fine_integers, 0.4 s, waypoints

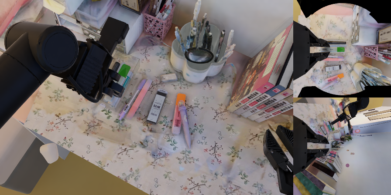R 269 -237 221, 97 10 -24, 11 -99 3, 21. L 505 66 73, 21 -16 -97, -60 -80 0, 22. Camera 155 55 833, 37 -9 -92, -22 -97 0
26890,-23699,22089,-24304,-1607,-19060,2123,50468,6579,7334,28771,-9586,3790,2223

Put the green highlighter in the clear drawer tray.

26902,-23689,22112,-24301,-1600,-19058,2200,52572,7207,7482,28736,-9672,3823,1697
